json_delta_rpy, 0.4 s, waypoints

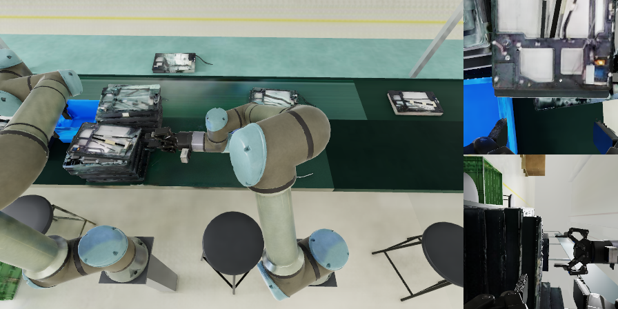R 403 276 183, 3 100 -1, 1 1 100, 50. L 434 610 210, 0 0 -100, -100 10 0, 87. Camera -172 -46 981, 54 0 -84, 1 -100 1

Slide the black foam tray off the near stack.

{"right": {"position": {"x": 1.0, "y": 0.8, "z": 0.2}, "rotation": {"roll": 0.0, "pitch": 0.0, "yaw": -0.1}}, "left": {"position": {"x": -1.6, "y": -0.2, "z": -21.1}, "rotation": {"roll": -0.1, "pitch": 0.1, "yaw": 0.1}}}
